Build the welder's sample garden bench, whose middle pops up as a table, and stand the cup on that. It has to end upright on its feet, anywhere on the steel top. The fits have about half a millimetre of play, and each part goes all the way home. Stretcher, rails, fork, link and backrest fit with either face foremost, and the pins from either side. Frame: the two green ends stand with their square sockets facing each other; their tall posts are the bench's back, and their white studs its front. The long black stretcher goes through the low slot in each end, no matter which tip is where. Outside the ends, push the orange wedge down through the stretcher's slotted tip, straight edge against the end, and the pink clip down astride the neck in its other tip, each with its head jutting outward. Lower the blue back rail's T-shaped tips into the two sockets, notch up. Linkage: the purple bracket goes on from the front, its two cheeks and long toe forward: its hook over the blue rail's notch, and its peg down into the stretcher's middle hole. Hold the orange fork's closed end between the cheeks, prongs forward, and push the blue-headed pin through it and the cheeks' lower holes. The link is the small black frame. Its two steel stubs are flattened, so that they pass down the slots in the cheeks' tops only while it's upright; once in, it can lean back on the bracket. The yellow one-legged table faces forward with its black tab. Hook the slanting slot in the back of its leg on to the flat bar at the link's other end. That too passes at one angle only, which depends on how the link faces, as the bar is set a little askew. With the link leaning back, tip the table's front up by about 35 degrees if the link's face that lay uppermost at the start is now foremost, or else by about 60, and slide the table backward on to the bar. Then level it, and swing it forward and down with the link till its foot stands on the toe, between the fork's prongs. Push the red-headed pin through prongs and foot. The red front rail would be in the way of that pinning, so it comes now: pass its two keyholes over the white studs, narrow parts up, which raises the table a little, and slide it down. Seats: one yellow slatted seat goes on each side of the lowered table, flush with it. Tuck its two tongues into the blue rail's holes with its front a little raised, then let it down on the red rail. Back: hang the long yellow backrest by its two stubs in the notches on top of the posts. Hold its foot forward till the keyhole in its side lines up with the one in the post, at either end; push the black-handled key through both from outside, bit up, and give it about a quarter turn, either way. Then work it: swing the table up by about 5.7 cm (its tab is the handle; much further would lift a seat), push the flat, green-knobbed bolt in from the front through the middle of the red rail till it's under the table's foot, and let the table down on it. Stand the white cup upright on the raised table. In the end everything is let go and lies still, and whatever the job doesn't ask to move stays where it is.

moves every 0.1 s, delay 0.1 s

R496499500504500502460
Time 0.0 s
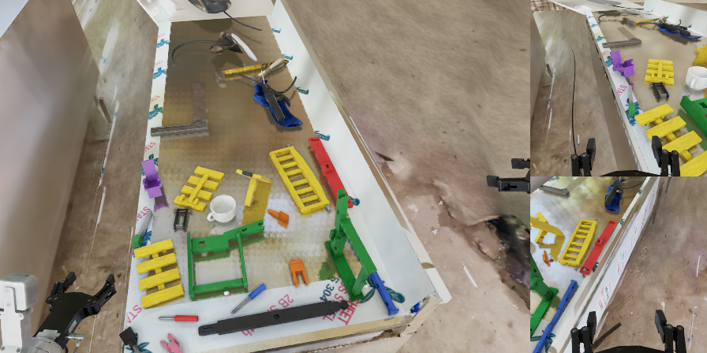C547 R605608355455558569584500554070e648607242 L416650325506530595600500494070e442672203

R491497499509500504460
R480498497513498509463
R472499496516496512482
R460503494517490515493
R451506492518485517500e488534483
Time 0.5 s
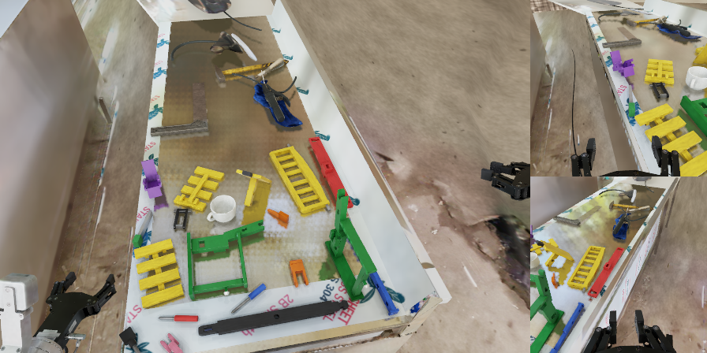C547 R596606355446535576581499558021e645621239 L416650325506530595600500494070e442672203

R442512489516478513500e495514493
R437519486514472507500
R439521486512470499500
R442520487511470493500
R449517489511473488500
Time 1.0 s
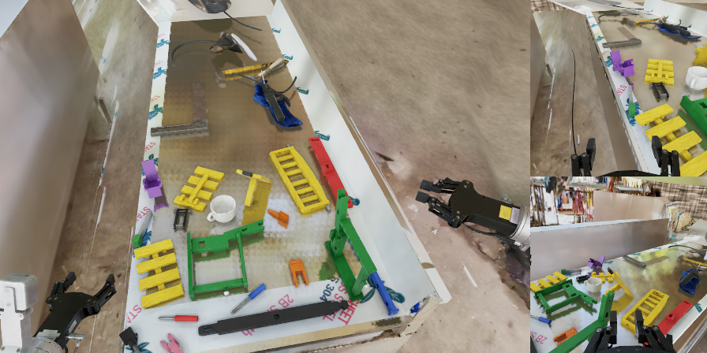C547 R564614347412508547547489588021e643626242 L416650325506530595600500494070e442672203

R454514491511476486500
R450510490511477484500
R444511489511476482500
R441516488510476478500
R440520488509478475500
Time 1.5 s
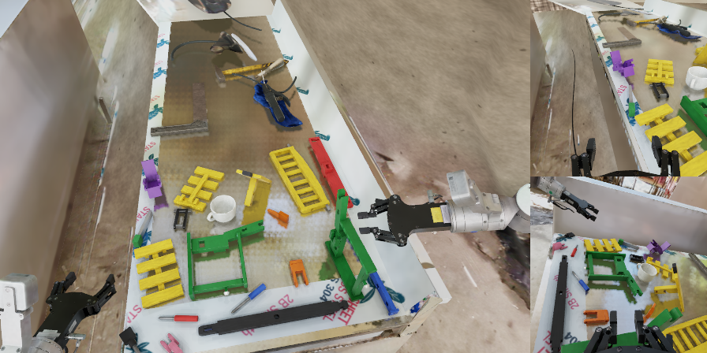C547 R539629340407535508497469595021e634626266 L416650325506530595600500494070e442672203

R440522487508480473500e461481557
R441525486506482472500e456472555
R448528488505484471500
R451528488503486472500
R459527490502490474500
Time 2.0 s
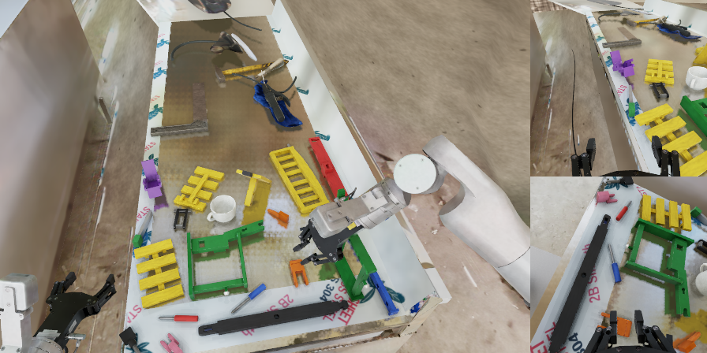C547 R513646333437577487452475584021e612617291 L416650325506530595600500494070e442672203

R467525493502492475500
R475520496501494479500e449453520
R481518499501496482500
R488512503502498486500
R490509501501498490500e468477503
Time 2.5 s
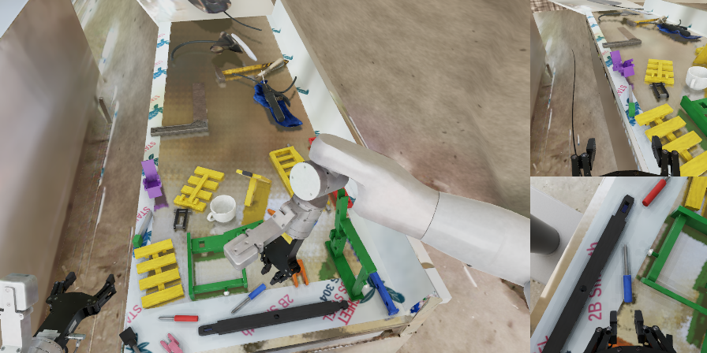C547 R500659330472594482438496578021e588597303 L416650325506530595600500494070e442672203

R495503501501499495500
R498500503
R499499501
hold
hold
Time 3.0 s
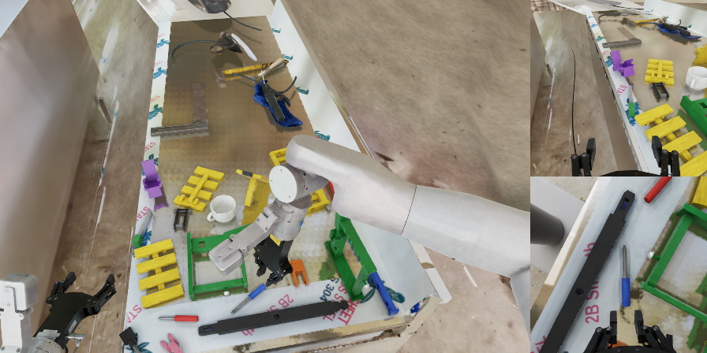C547 R498661331479596483437500578021e581592304 L416650325506530595600500494070e442672203

hold
R498505500
R497510500
R497514499
R498515499e494493500
R498514499e493489499
R500512501
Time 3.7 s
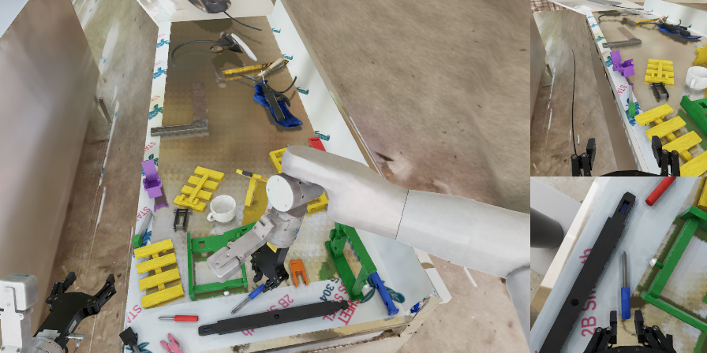C547 R496667330478596482437500578021e580593304 L416650325506530595600500494070e442672203

R497511499
R497514497
R499509498500500500479e496497500
R500504500500500500479e497494499
R501499502500499499490
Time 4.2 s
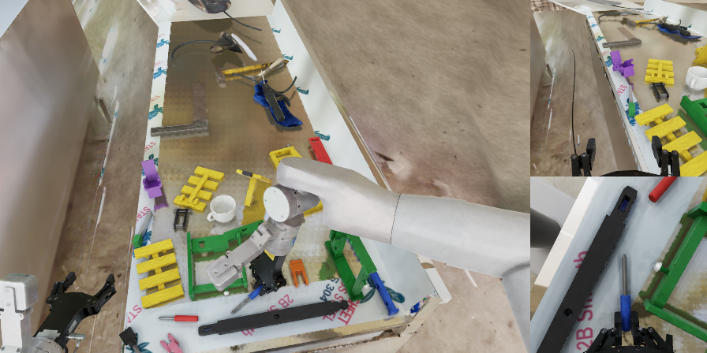C547 R496672329478596482437500578011e578592304 L416650325506530595600500494070e442672203

R500499500500500500489
R500500500500500500489
R500497500
R500493501
R500489500
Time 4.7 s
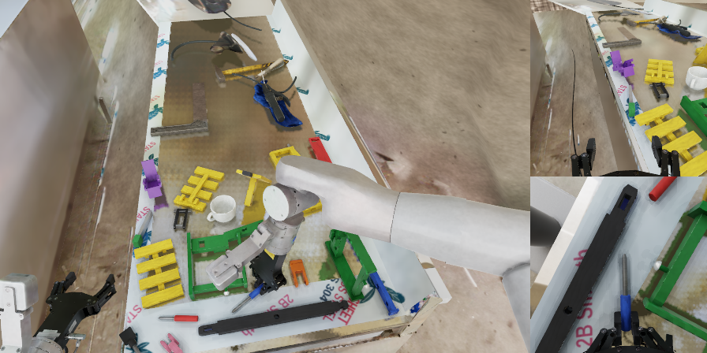C547 R496671329479596482437500577011e578590304 L416650325506530595600500494070e442672203

R499486500
R499483500e498481497
R500481501e497478496
R501488504
R500496501
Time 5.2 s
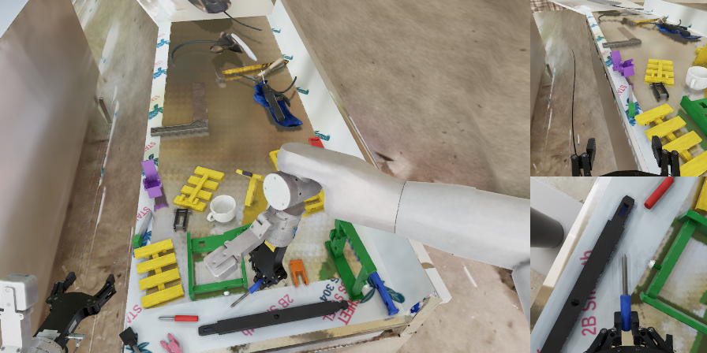C547 R496664329478596482437501578011e577585303 L416650325506530595600500494070e442672203

hold
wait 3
R500492501500501500490
R500484503500503500490
R501483512501511500490
R502485519501517501490
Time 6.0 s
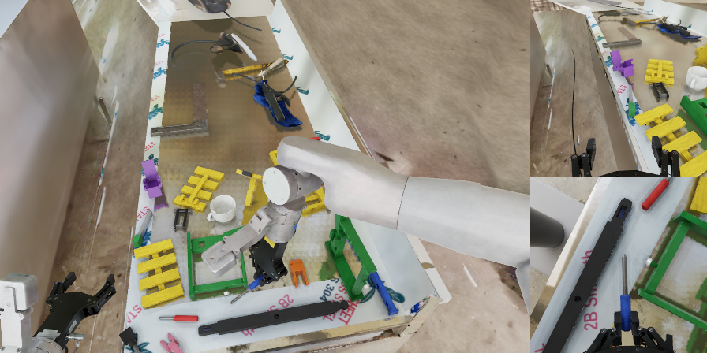C547 R496660330478596483440501580011e577582302 L416650325506530595600500494070e442672203

R504488525500523501490e505490497
R505489528500527501490e504490497
R509491533502531499490
R509493534501534500490
R507497534500534501490
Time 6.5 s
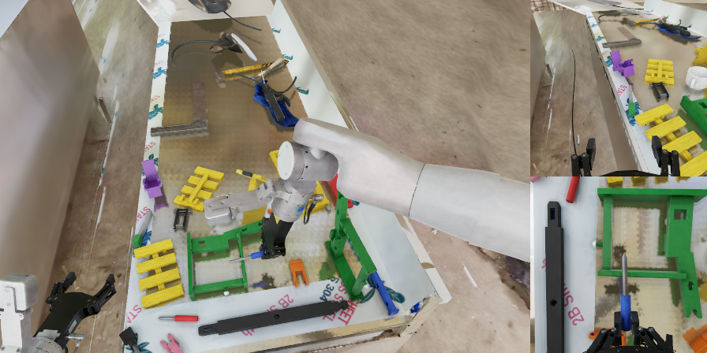C547 R498655343473596496484500599011e579580302 L416650325506530595600500494070e442672203

R508501534500534500490
R508506531499533500490
R507508528499531501490
R505511523498527501490
R504511520499523500490
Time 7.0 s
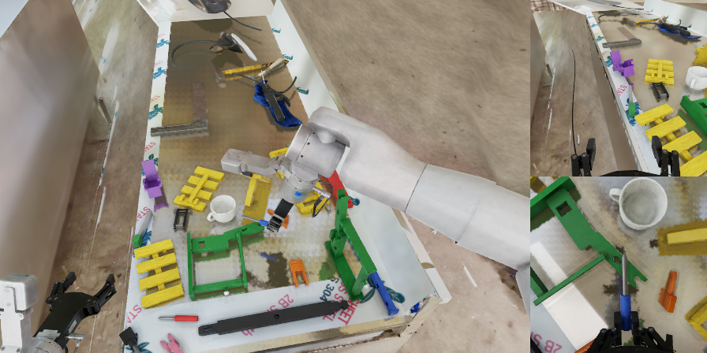C547 R502657360474596512543501590011e579587303 L416650325506530595600500494070e442672203

R507510523501521498490
R506511521501519499490
R506515516500515499490
R504519510499512499490
R501518505500507500490e491499500
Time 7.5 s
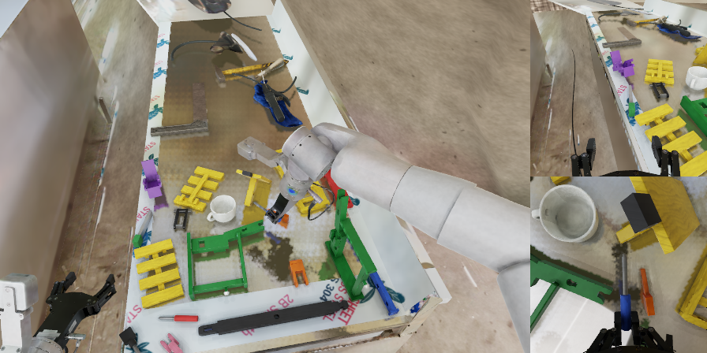C547 R505663369481596519571500570011e574588304 L416650325506530595600500494070e442672203

R499518501e493496499
R502508502
hold
hold
hold
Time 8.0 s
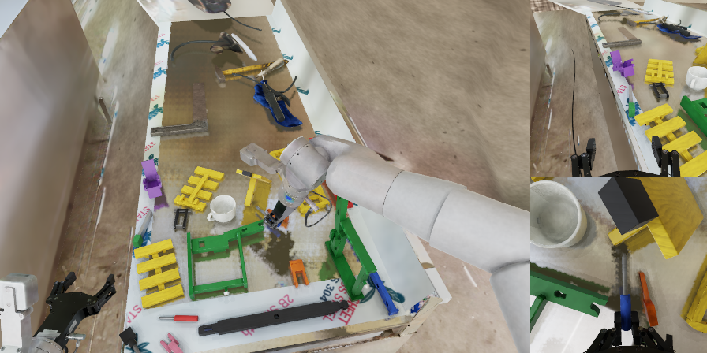C547 R505668370482596520574500567011e572589303 L416650325506530595600500494070e442672203

hold
R500503500
R500506500
R501506499
R501507499
R500507499e494495499
R500506499e493492498
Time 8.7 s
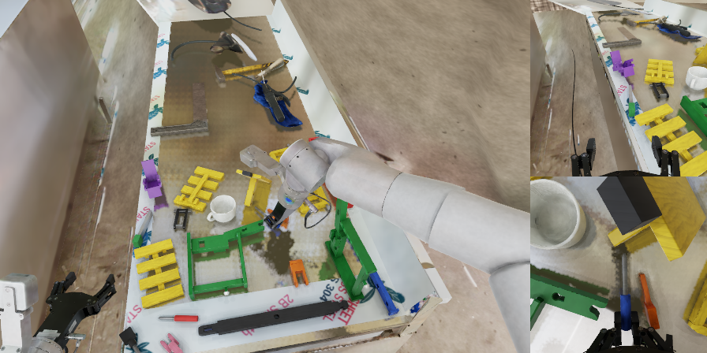C547 R505671370481596520574501567011e572589303 L416650325506530595600500494070e442672203

hold
hold
hold
hold
R500500500500500500514
R500500500500500500506
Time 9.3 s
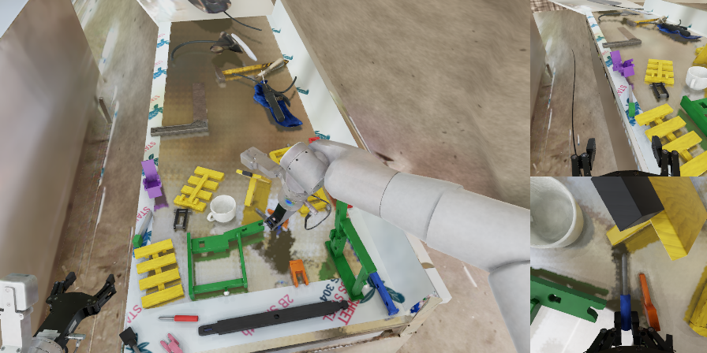C547 R505671370482596520574500567012e570587303 L416650325506530595600500494070e442672203

hold
hold
hold
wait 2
R501496499
R502491499
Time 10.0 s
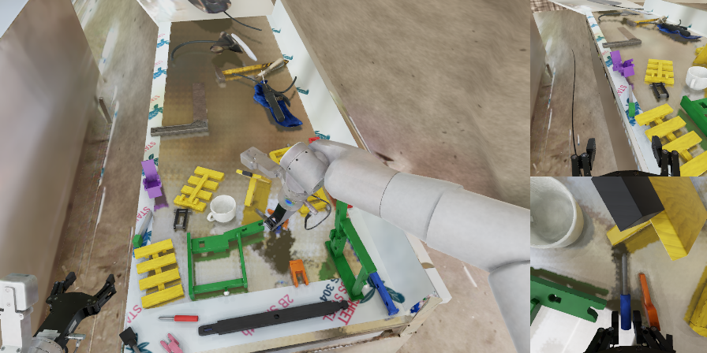C547 R505671370482596520574500567017e571587303 L416650325506530595600500494070e442672203

R504485499
R505482498
R503481488501495500519
R502482480501490501519
R499486467501483502512
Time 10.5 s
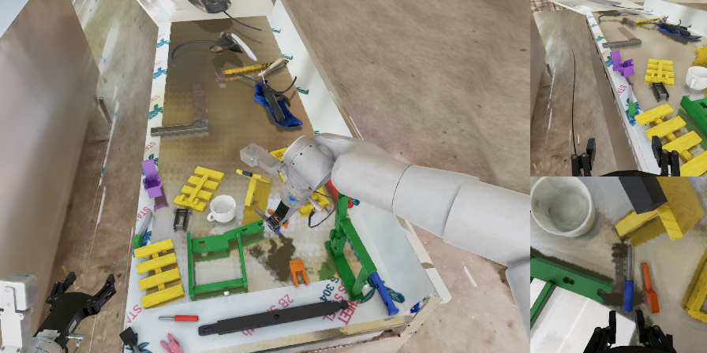C547 R506665366481596519571500571028e575581302 L416650325506530595600500494070e442672203

R497490458501478502500e523475491
R495494448501473502500e522475489
R497494445502470501500
R496495445501472502500
R496497448501474502500
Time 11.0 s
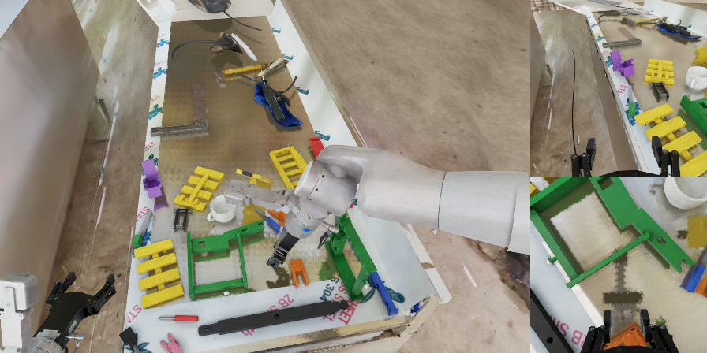C547 R503661341470595510532500595035e586572298 L416650325506530595600500494070e442672203

R497497454501477501500
R498498460501480501500
R498498467501483501500
R500499471500485501500
R500498479501488500500e506501499
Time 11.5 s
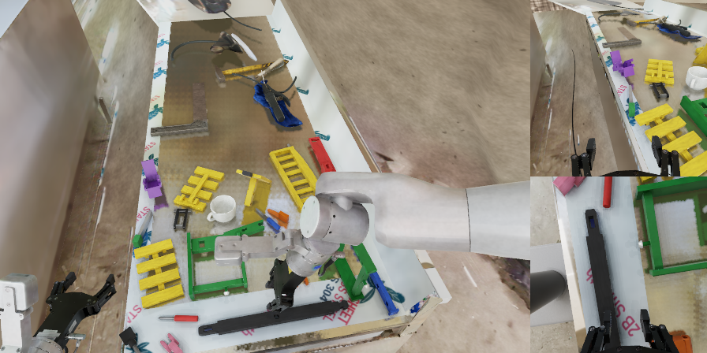C547 R501660319466594498493500600035e591568295 L416650325506530595600500494070e442672203

R500499484501492500500e505503500
R498499491500496501500
R500500498
hold
hold
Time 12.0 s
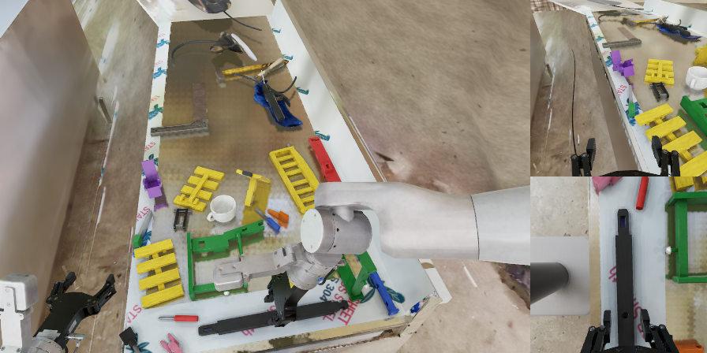C547 R501660314466594495483499599035e592568295 L416650325506530595600500494070e442672203

R498505501
R496510500
R495513500
R495514500
R495512500
R497511499
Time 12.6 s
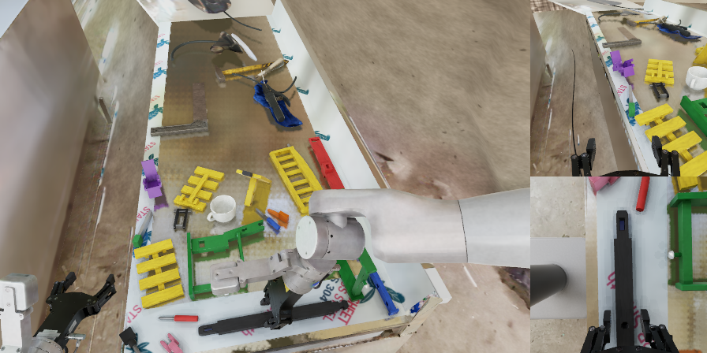C547 R499665314466594496483499599035e591570297 L416650325506530595600500494070e442672203

R497510500
R497510500
R497509500
R497509500
R498506500500500500464e500508503
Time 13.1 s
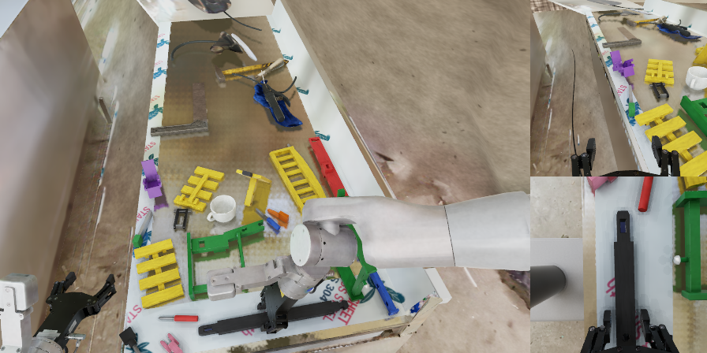C547 R497669313466594496483499599035e589573298 L416650325506530595600500494070e442672203

R500503500500500500464e501506502
R500501500500500500477
R500500501500500500477
R500500501500500500477
R500497501
R500494501
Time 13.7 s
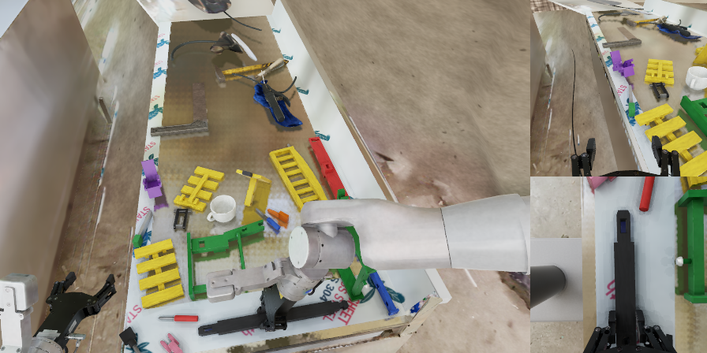C547 R497670313466594495483499599024e589574299 L416650325506530595600500494070e442672203

R500489501
R500485501
R500482501
R499481500
R499488500
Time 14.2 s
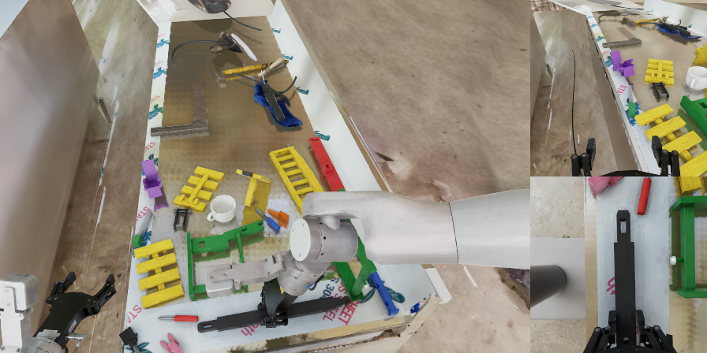C547 R497665314466594495483499599024e589572298 L416650325506530595600500494070e442672203

R499495500
hold
hold
R500490500500500502490 L504498502500504503460
R499482501501499503490 L509496504500507507460
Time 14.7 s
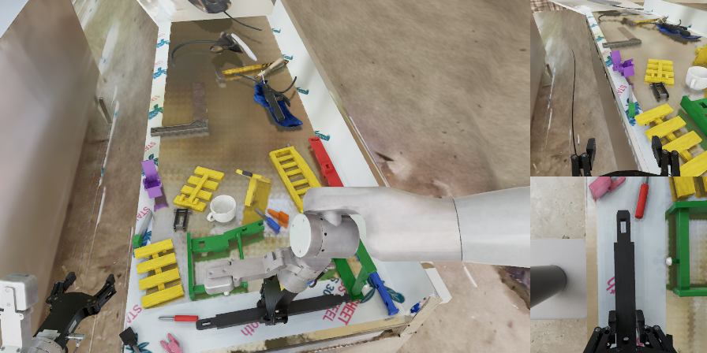C547 R497662313466594495483499599024e590570297 L416650325507530595600501493064e441671203

R496469503503498507490 L514496505500512511462
R495461503504496510490 L518496506499515514481
R498451506506494513490 L521498508498518518492
R500444508508493514490e536501486 L526497510499522521500
R504440510509492515490e539505485 L529498510499525523500
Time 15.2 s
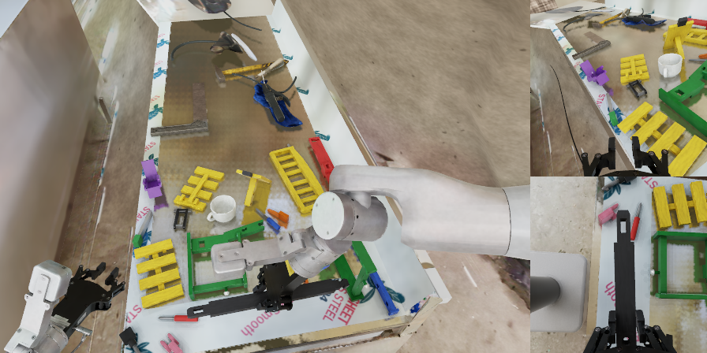C547 R496644314452588498476489597024e600567292 L426648328524534591591524467020e427665204

R507439510509491516490 L531498511498526525500
R516442512511489514490 L531499511498526526500
R521441512513487513490 L530499512499527526500
R530447514515486510490 L529500512499527526500
R537451517517486509490e531515482 L528500512499526526500e474456540
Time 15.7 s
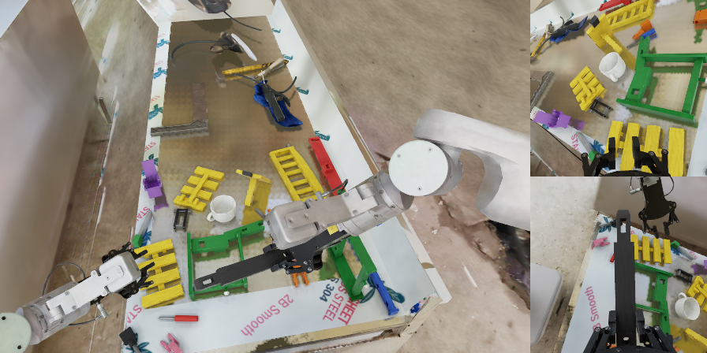C547 R502616318433574499460465585024e617568283 L443648333545552572546555431020e407648216

R545461520518485506490e529519484 L529499512499527526500e483460545
R550472521517485504490 L528500512499527526500
R553487525516487500490 L529498513500526524500
R554495527517488498490 L532498513501525522500
R549503525514490496490 L531499513501525522500e503454544
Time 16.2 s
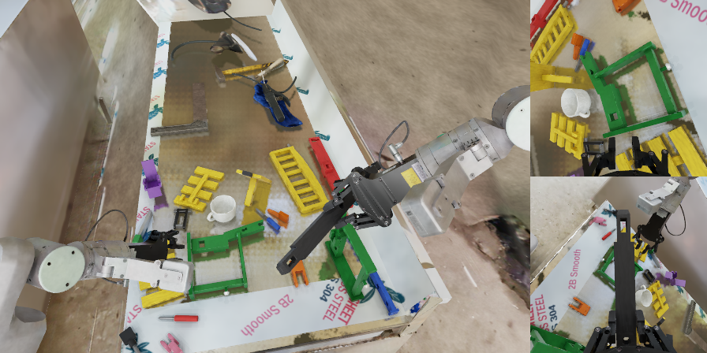C547 R523601326428570501443441557024e629574275 L456650338546574549487560421020e403634237

R543508524511492496490 L528502512500524523500e504444542
R534511521509495496490 L526504513500525525500
R529512519507496496490 L528504513500527526500
R521511514505497497490 L527505512499525525500e531446542
R516510513503499498490 L524505512500524524500
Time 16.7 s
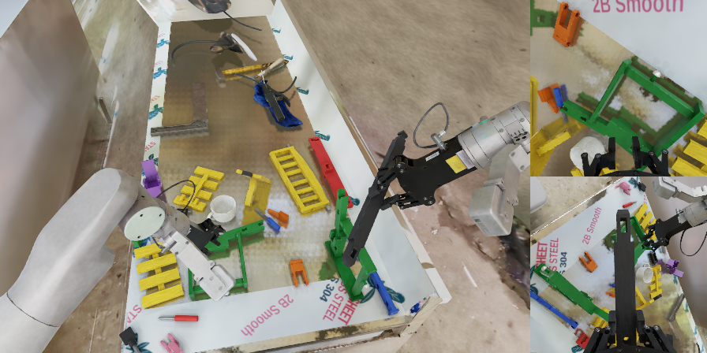C547 R543605337433574505431436534024e632578273 L471654343530591530431542441020e409611260

R509506507 L521505512500521521500
R503503503e498491498 L520506510500518519500e538468525
Re498489497 L516505508500515516500
R501498501 L514503507500514514500
R499497500 L510504506500510510500
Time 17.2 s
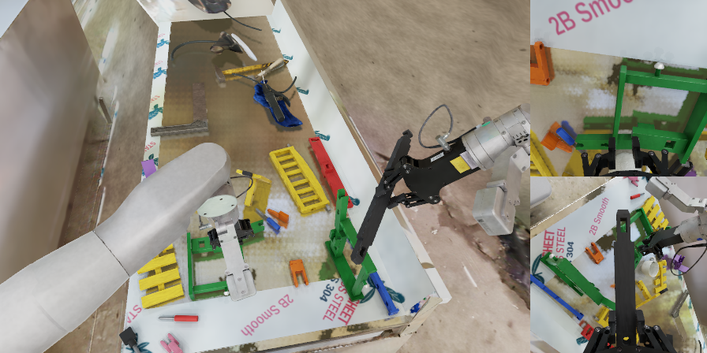C547 R548608340435575506430437532024e632577272 L483657348504598522404509474020e428593275

L508503505500507508500
L503502503500504505500e512486503
Re498492498 Le505488500
Re498493498 L497498501
hold
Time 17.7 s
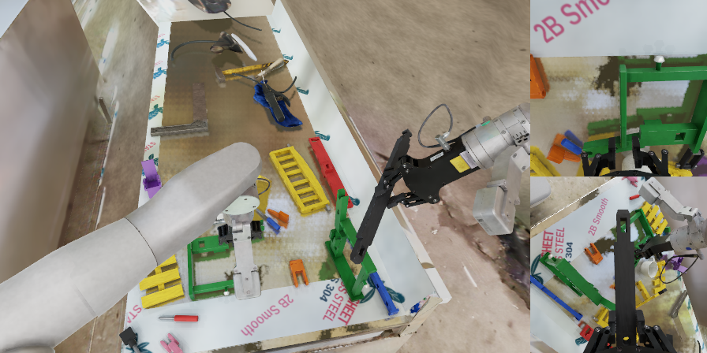C547 R548608340435575506430436532024e632575272 L485658350496598522402500483020e435589278

hold
hold
hold
hold
hold
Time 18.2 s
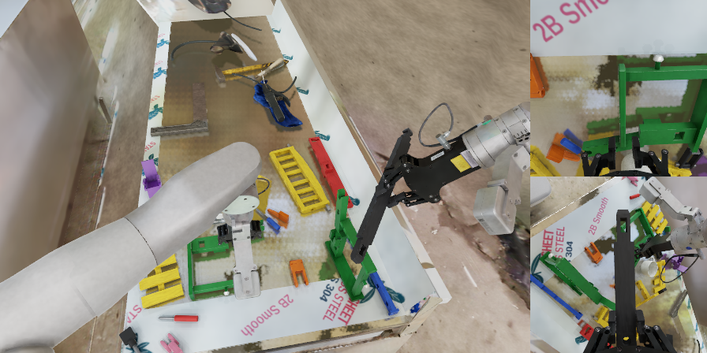C547 R548608341435576507430437532024e632575271 L485658350496597522402500483020e435588278

hold
hold
L500505502
L500511503
L499514503
L499515502500500499500e504491500
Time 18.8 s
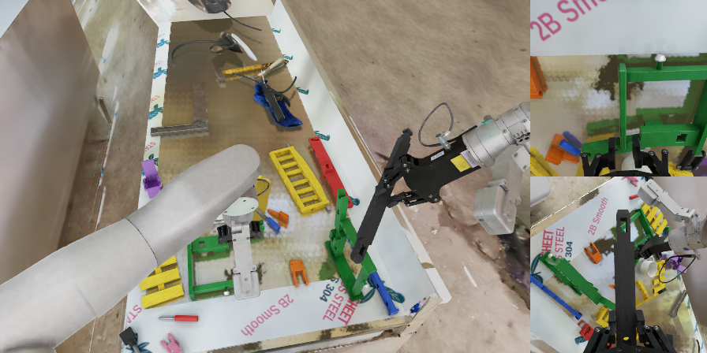C547 R548607340435575507430436532024e632575271 L485661350496597522401500483020e435589278

L499512503e506486499
L495508504
L499508503
L500509502
L500510502e508492501
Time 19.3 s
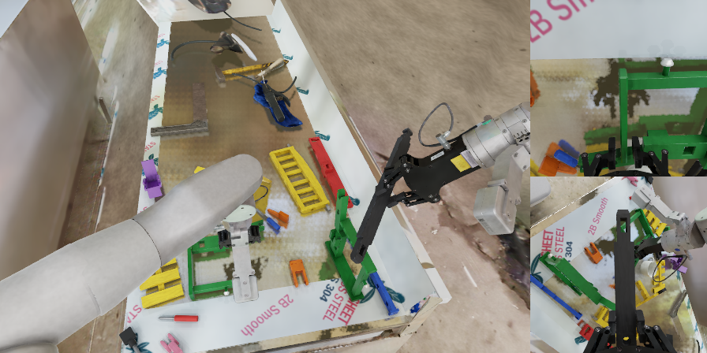C547 R548607340435575507430436532024e632575271 L485665351497597522401501483020e437587278

L500510502e509490501
L496503503501499502480
L498500502501499501480
L500500501500500500490
L501500501500500500493
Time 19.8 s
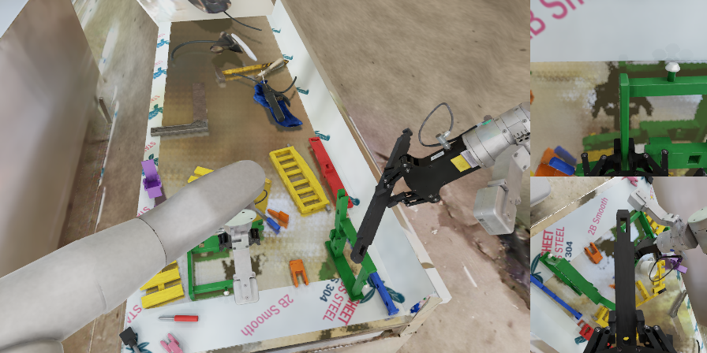C547 R548607340435575507430436532024e632575271 L485669352497597522402501482008e439585279

L501500501500500500493
L500500500500500500493
L500497500
L500494500
L500489501
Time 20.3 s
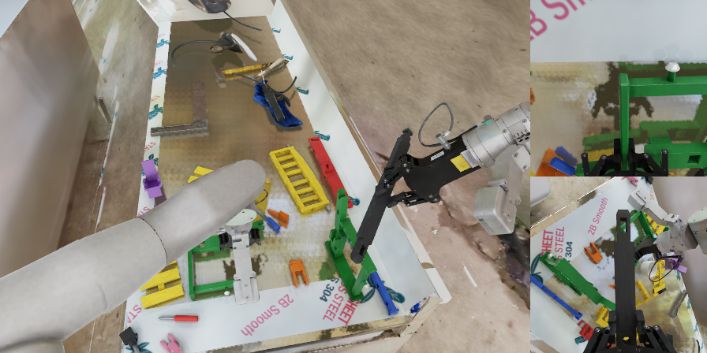C547 R548607340435575507430436532024e632575271 L485669352497598522402501483008e439584278

L500485501e504485497
L499482502e505482496
L498480503
L499487502
L499495501
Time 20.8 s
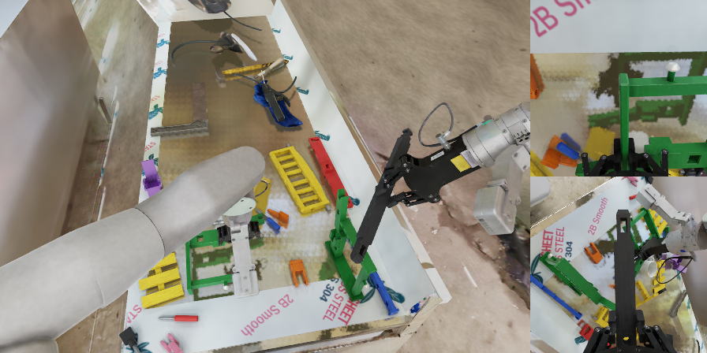C547 R548607340435575507430436532024e632575271 L485662352497598522402501482008e440579277

hold
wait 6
L499495498500500495493
L498490495500499490493
L495485493501498485493
L495483491501499482493
